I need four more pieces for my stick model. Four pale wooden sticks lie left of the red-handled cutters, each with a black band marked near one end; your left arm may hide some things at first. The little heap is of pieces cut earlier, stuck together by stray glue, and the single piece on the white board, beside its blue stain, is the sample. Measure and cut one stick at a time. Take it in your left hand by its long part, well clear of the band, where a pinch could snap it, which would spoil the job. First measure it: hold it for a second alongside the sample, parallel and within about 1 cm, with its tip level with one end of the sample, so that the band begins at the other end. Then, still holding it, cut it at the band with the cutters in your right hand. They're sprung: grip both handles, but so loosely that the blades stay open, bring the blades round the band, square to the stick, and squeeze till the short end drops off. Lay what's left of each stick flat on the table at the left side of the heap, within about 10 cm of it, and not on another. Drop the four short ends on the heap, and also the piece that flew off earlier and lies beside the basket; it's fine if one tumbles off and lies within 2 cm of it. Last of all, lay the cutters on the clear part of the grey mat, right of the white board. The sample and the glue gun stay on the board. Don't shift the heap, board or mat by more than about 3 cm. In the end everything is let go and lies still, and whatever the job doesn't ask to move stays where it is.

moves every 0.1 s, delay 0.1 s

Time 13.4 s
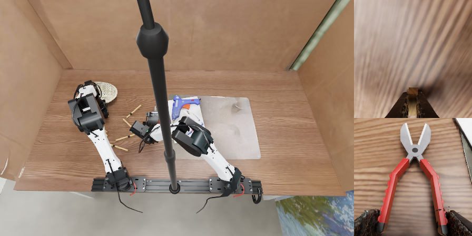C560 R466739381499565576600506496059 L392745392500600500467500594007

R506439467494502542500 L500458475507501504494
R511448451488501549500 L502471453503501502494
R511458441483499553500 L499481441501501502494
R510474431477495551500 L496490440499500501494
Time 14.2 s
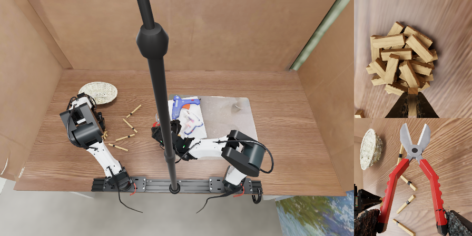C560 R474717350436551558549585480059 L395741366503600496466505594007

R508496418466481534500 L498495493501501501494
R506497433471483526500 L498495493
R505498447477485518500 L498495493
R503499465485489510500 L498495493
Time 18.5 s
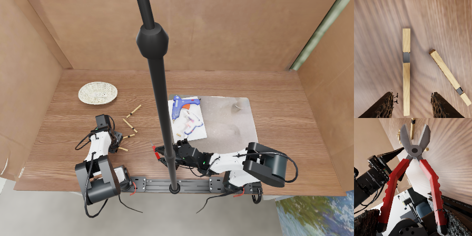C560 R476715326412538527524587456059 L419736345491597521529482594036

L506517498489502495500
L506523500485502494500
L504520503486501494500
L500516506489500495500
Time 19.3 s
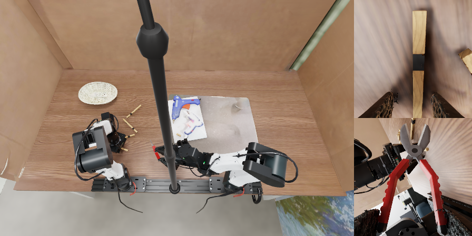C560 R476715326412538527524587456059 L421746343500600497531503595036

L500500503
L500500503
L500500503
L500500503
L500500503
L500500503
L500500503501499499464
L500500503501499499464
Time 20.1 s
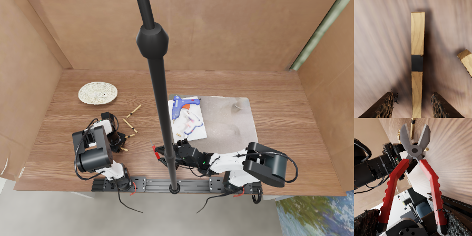C560 R476715326412538527524587456059 L421746344500600497531503595012

L500500501500499499489
L500500501500499499494
L500500501500499500494
L500500501500500500494
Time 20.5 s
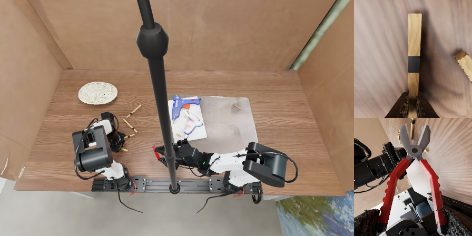C560 R476715326412538527524587456059 L421746344500600497531503595008

L499496504502500500494
L499493506504500501494
L498483512509502503494
L497474517514504505494
L502465522517519507494
L509463523517532509494
L518466524512549511494
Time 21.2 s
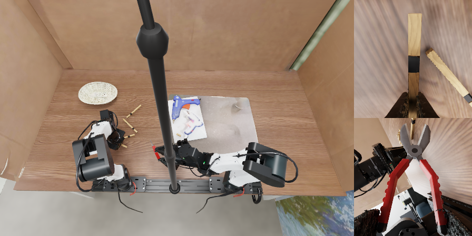C560 R476715326412538527524587456059 L422738350496599513544490589007

L523468524509560512494
L528478527502568512494
L531485529498571512494
L534493530495573512494
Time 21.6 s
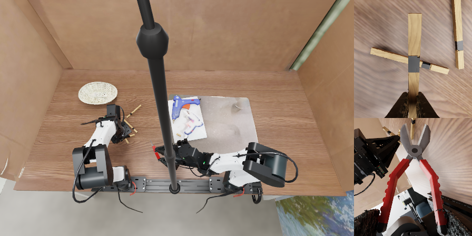C560 R476715326412538527524587456059 L431731358497598520589493544007

L535498528494573511494
L535499529495572511494
L535499530496572510494
L535499529497571509494
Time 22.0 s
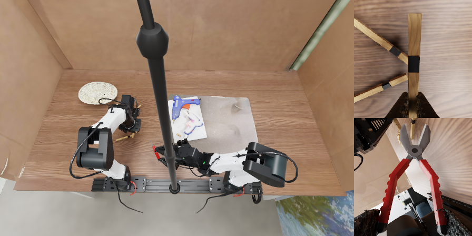C560 R476715326412538527524587456059 L444733367501599512596503472007

L534499529498571508494
L534499529500570508494
L535500530500569507494
L536500529501568507494
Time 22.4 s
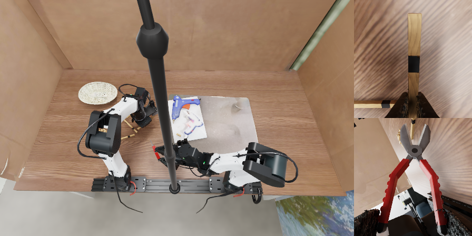C560 R476715326412538527524587456059 L457734377502600509555507417008

L535500529502568507494
L535501521501562506494
L536502515501556505494
L537505500499544504494
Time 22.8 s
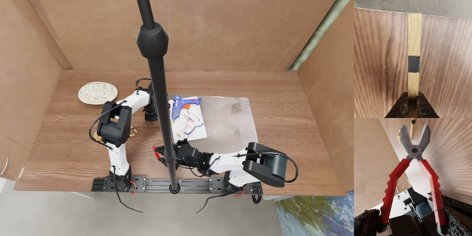C560 R476715326412538527524587456059 L469736385502600508494508401008

L539507488498534503494
L538508479497525502494
L537508477496520502494
L527506481497513501494
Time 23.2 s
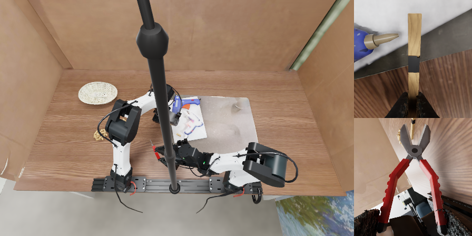C560 R476715326412538527524587456059 L482739379502600505463505407007

L519505486497509501494
L509501493499505500494
L504500496
L502499498
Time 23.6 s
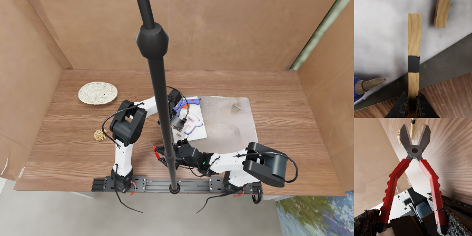C560 R476715326412538527524587456059 L486740376501600503456503410007

L501499498
L501499498
L501499498
L501499499
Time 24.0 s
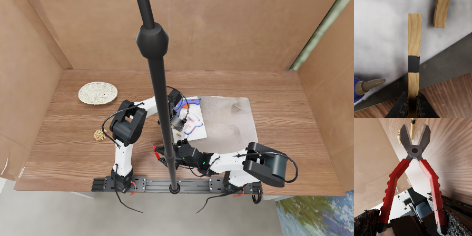C560 R476715326412538527524587456059 L486740376501600503455503411007

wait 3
L503499500
L505498500
L509497501500501500494
L511496503500502500494
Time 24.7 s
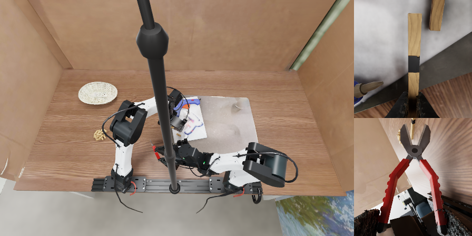C560 R476715326412538527524587456059 L487740375501600502454502411007

L509498503
L507501501499500500494
L505504499498500501494
L504506498
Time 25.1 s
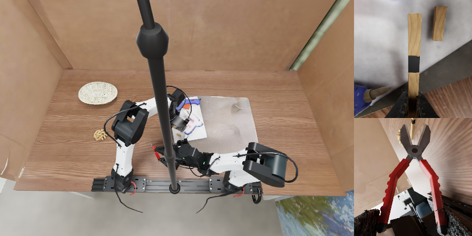C560 R476715326412538527524587456059 L490739375500600502452501412007

L502507497498500501494
L501506497
L500506497
L500506497498499501494
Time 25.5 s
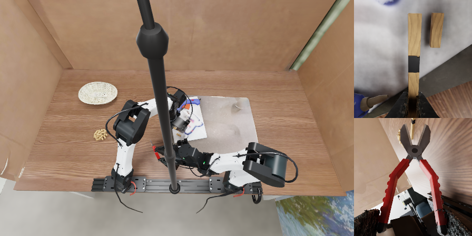C560 R476715326412538527524587456059 L490740374499600501451500413007

L499506497
L499505498
L499504498
L499503499
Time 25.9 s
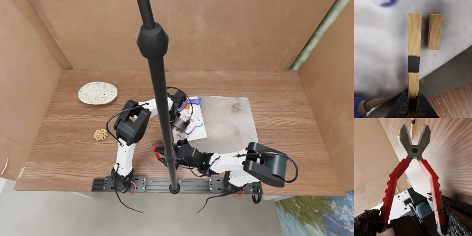C560 R476715326412538527524587456059 L490741374499600500451499413007

L499503499
L500503499
hold
hold
hold
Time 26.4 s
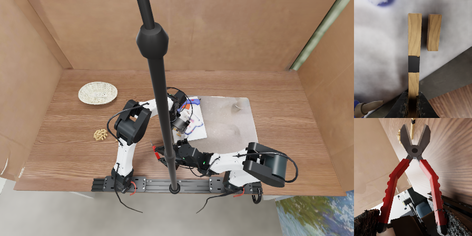C560 R476715326412538527524587456059 L490742374498600499451498413007

hold
hold
hold
hold
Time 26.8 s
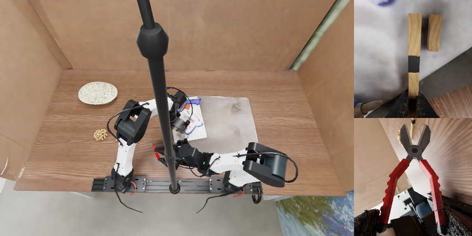C560 R476715326412538527524587456059 L490742374498600499452498412007

hold
hold
hold
hold
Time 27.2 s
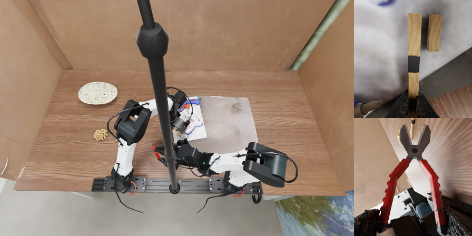C560 R476715326412538527524587456059 L490742374498600499452498412007

hold
hold
hold
L499502500
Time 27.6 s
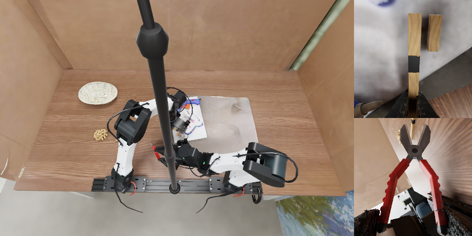C560 R476715326412538527524587456059 L490742374498600499452498412007

L499503499
L498505498
L497507497
L497507497
L497506497
L497505497
L497505497
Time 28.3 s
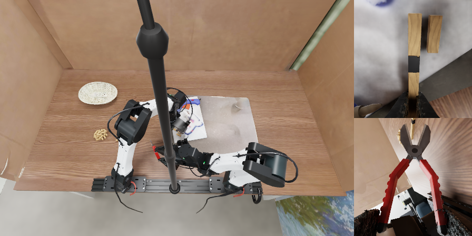C560 R476715326412538527524587456059 L490743373498600499452498412007

L497504497
L498503498
hold
hold
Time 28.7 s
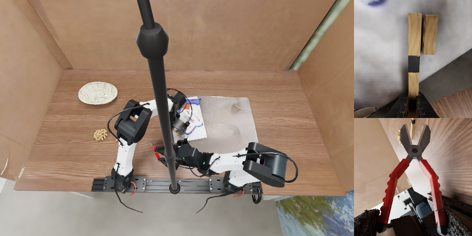C560 R476715326412538527524587456059 L490744373498600498452498412007

hold
hold
hold
hold
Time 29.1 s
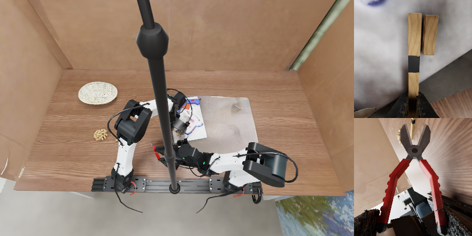C560 R476715326412538527524587456059 L490744373498600498452498412007

hold
hold
hold
hold
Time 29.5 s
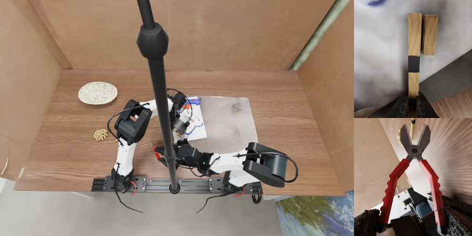C560 R476715326412538527524587456059 L490744373498600498452498412007

hold
hold
hold
hold
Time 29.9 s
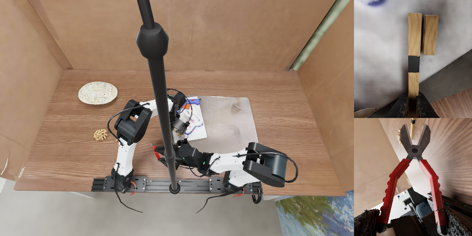C560 R476715326412538527524587456059 L490744373498600498452498412007

L500496501501500499494
L501492502502500498494
L500483505504499497494
L500473509507499496494
L486464516507495496494
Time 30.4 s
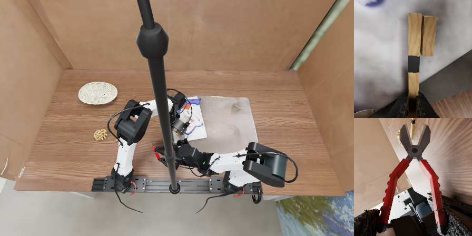C560 R476715326412538527524587456059 L490743372499600498452498412007

L470458523507490496494
L449462525504485498494
L439467524502483500494
L434473518500482501494
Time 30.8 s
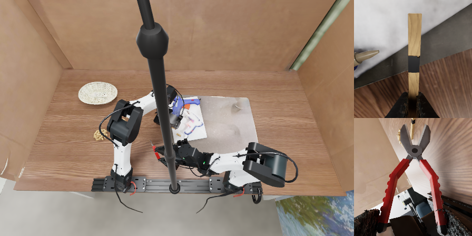C560 R476715326412538527524587456059 L475737378499600498467497406007

L432476514499482502494
L431478505497482502494
L431479499496482501494
L432481490495482501494
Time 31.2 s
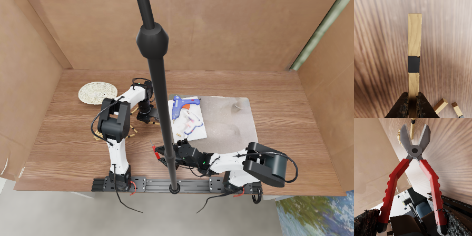C560 R476715326412538527524587456059 L451735377497599486490486402007

L433482484494481501494
R492500501500499499500 L434483479494480500494
R483500502499497498500 L433485476493479500494
R460500503499494496500 L432486474493478499494
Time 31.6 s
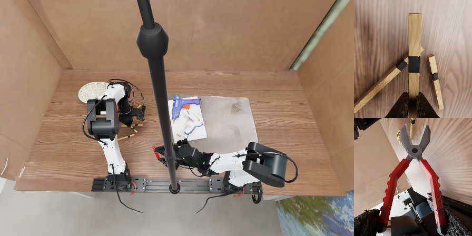C560 R476716326412540527526586456059 L428733369503596473516473405007

R441497505499491496500 L432488474493477498494
R427495505500488498500 L431491476494477498494
R423497502500486498500 L431495475494476497494
R422499501500485499500 L432496474495477497494
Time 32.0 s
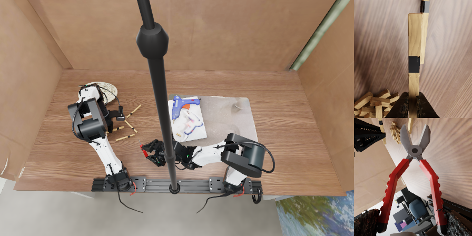C560 R455717329413545518534583456059 L405732359516593466542462418007

R422498500500484501500 L432496475496478497494
R422498500501484503500 L442500479497482498494
R422499500501484504500 L451506482498486498494
R428501501502486505500 L465511487497491498494
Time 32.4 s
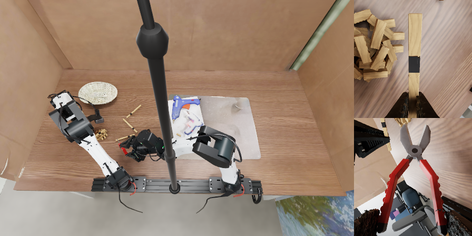C560 R429717332411545505539583460059 L385733351529590467560456433007

R433503501502487505500 L474515491497494497494
R446505503502490505500 L482512494498497498494
R456506505502493505500 L487507496
R471507505502496503500 L490500499
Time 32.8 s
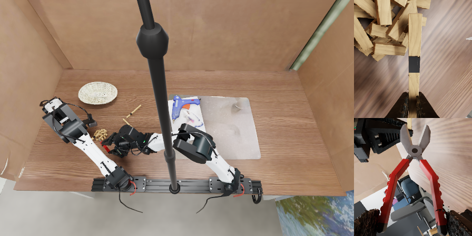C560 R410718334408540497538586465059 L380740349535587465562451439007

R480506504501497502500 L491496501
R488505503 L492495501
R492504502 L492496501
R495504502 L492496500
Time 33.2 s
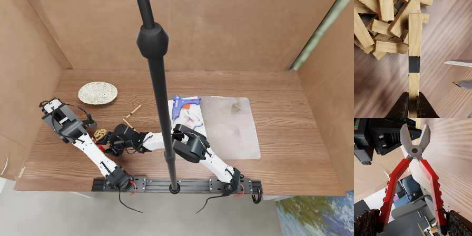C560 R406718335408538496537586465059 L380740349535587466562451439007

R496504502 L492496500
R495504502 L494496499
R495505502 L497498498
R497505502 L499499498
